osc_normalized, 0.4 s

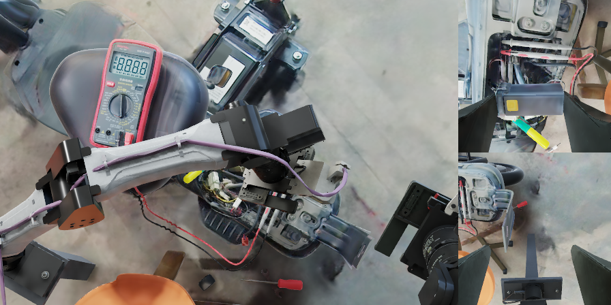R 309 -305 307, 51 -2 -86, -1 -100 2, 86. L 336 -77 94, -2 -42 -91, -99 -12 7, 68. Camera 131 -101 993, 24 13 -96, 46 -89 0

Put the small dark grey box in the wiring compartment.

[0.000, 0.000, 0.003, 0.000, 0.000, 0.000, -1.00, -0.003, -0.017, -0.085, -0.003, 0.040, -0.015, 0.38]
